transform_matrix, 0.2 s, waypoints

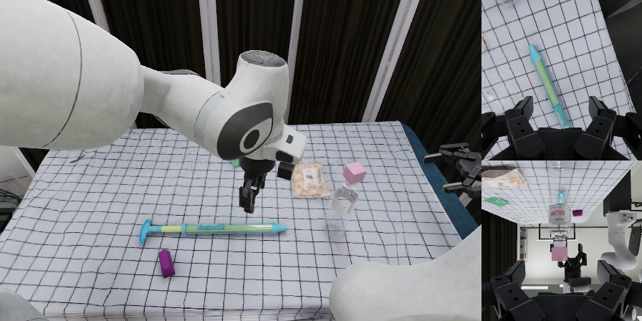R 389 -489 242, 0 97 -25, -100 0 0, 85. L 341 -64 225, 0 1 -100, -93 37 0, 68. Camera -89 -33 759, 71 0 -70, -1 -100 -1
right matrix: -0.002 -1.000 0.003 0.389 -0.254 0.003 0.967 -0.489 -0.967 0.001 -0.254 0.242; gripper: 0.085
left matrix: -0.367 -0.930 0.001 0.341 -0.930 0.367 0.012 -0.064 -0.012 0.003 -1.000 0.225; gripper: 0.068

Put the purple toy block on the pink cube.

right matrix: -0.003 -1.000 0.003 0.389 -0.254 0.004 0.967 -0.489 -0.967 0.002 -0.254 0.242
left matrix: -0.545 -0.838 0.003 0.327 -0.838 0.545 0.004 -0.010 -0.005 -0.001 -1.000 0.193
